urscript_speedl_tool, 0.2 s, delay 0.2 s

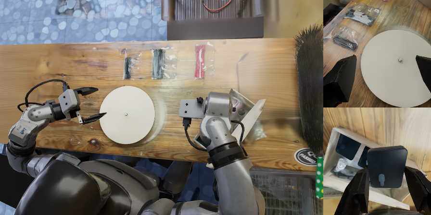R 37 609 54, 0 100 -1, 13 1 99, 46. L -311 583 101, 75 58 32, 39 -1 -92, 79. Camera 708, -18 97 13, 98 19 0

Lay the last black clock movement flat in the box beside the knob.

speedl(in_tool([-0.032, 0.007, -0.005, 0.00, 0.00, 0.34]), a=5) # right
rq_move(158) # right
speedl(in_tool([0.000, 0.000, 0.000, 0.00, 0.00, 0.00]), a=5) # left
rq_move(0) # left
